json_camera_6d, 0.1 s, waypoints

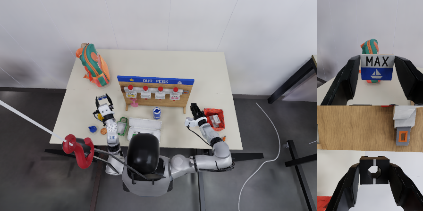R 202 12 1008, -31 -73 60, 0 -64 -77, 36. L -304 -45 932, -37 -91 20, 92 -34 18, 47. Camera 1069, 1 -46 -89
{"right": {"position": [0.202, 0.012, 1.008], "rotation": [-0.950, 0.239, -0.199, 0.002, -0.635, -0.772], "gripper": 0.036}, "left": {"position": [-0.304, -0.045, 0.932], "rotation": [0.096, -0.251, -0.963, 0.924, -0.336, 0.180], "gripper": 0.047}}

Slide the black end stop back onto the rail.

{"right": {"position": [0.195, -0.053, 0.986], "rotation": [-0.950, 0.275, -0.146, 0.005, -0.456, -0.890], "gripper": 0.000}, "left": {"position": [-0.304, -0.045, 0.932], "rotation": [0.098, -0.253, -0.963, 0.924, -0.337, 0.183], "gripper": 0.002}}
